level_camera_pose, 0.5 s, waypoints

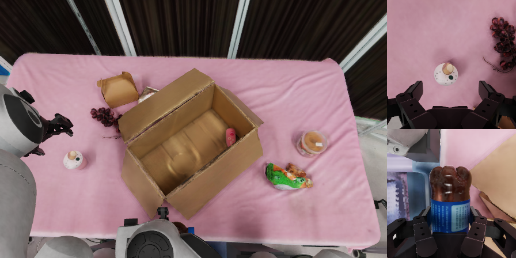R -74 713 -34, -4 100 4, -2 -4 100, 55. L -404 679 215, 0 100 -1, 77 0 64, 85. Camera 855, 1 93 36, 100 -1 0
R481678241496600504498496600055 L399670304500600499577500564085

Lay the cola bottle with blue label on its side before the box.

R482692241495600503495496600015 L399670304500600500577500564085
